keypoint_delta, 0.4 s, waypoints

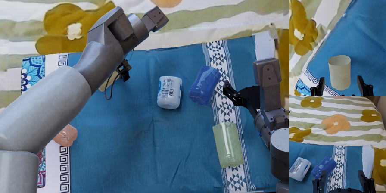R 233 948 385, -16 58 80, 98 -1 20, 70. L -84 1035 467, -14 98 17, 66 21 -72, 70. Camera 1121, 0 94 35, 100 0 0

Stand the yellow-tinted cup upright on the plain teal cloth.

L497559511498500512495493507
